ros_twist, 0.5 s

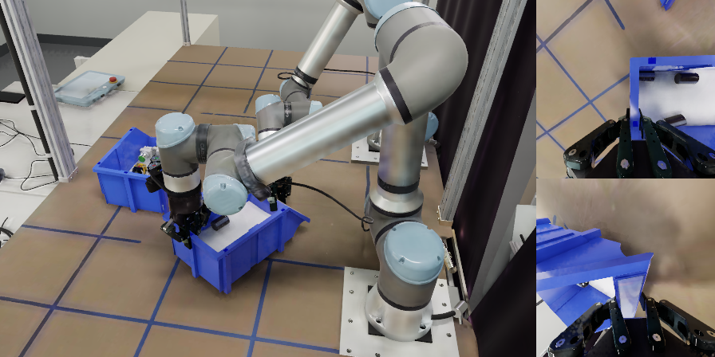R 320 89 52, -22 68 -69, -46 -70 -54, 42. L 487 339 133, 0 0 -100, -56 -83 0, 17. Camera 177 1078 901, 14 -79 -60, -98 -17 0

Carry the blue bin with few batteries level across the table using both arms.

right_twist: {linear: {x: 0.000, y: 0.002, z: -0.009}, angular: {x: 0.00, y: 0.00, z: 0.00}}
right_gripper: {position: 0.002}
left_twist: {linear: {x: -0.001, y: 0.001, z: -0.008}, angular: {x: 0.00, y: 0.00, z: 0.00}}
left_gripper: {position: 0.000}
